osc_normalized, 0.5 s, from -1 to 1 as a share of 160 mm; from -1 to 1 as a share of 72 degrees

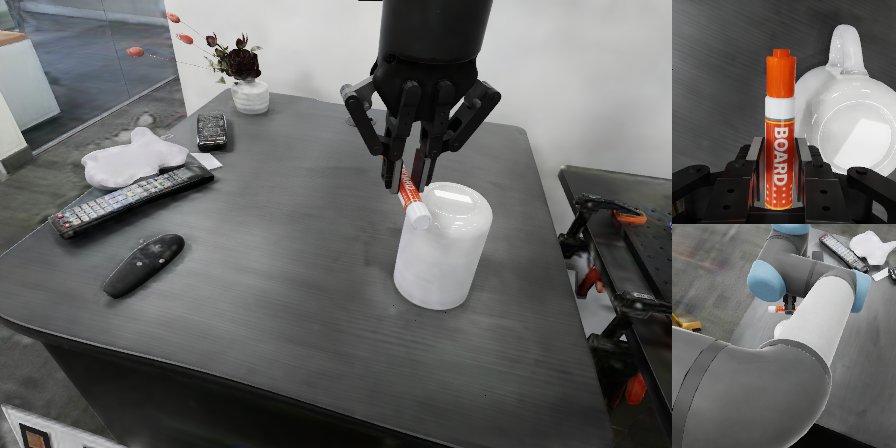R 496 136 159, -1 0 -100, -94 -35 1, 17. Camera 503 454 347, 14 -76 -63, -98 -21 4

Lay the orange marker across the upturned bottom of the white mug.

[-0.101, -0.041, -0.106, 0.000, -0.001, -0.010, 1.00]
